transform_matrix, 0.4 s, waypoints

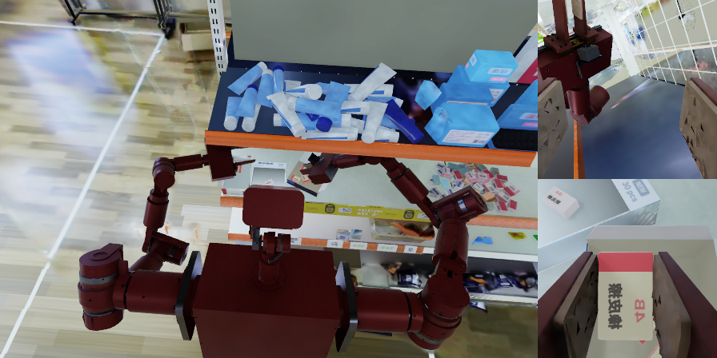R 513 -109 91, 28 63 -72, 90 -43 -2, 20. L 489 93 192, 35 -93 -11, 87 28 39, 47. Camera -167 -1 1029, 55 2 -83, 7 -100 2
right matrix: 0.320 0.904 0.283 0.513 0.649 -0.427 0.630 -0.109 0.691 -0.019 -0.723 0.091; gripper: 0.020
left matrix: 0.335 0.874 0.353 0.489 0.238 0.284 -0.929 0.093 -0.912 0.395 -0.113 0.192; gripper: 0.047

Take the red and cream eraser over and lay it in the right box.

right matrix: 0.320 0.906 0.276 0.513 0.646 -0.422 0.636 -0.109 0.693 -0.025 -0.721 0.091; gripper: 0.009
left matrix: 0.403 0.848 0.345 0.486 0.300 0.235 -0.925 0.086 -0.865 0.476 -0.160 0.188
